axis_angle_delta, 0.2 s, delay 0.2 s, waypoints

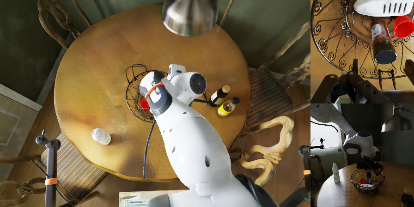R 587 62 180, 34 32 -88, -68 73 0, 72. Camera 220 91 1004, 33 0 -94, -2 -100 0

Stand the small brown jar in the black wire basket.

position: 0.3 0.0 -0.1; rotation: 0.95 0.28 0.13 0.2; gripper: 7.2
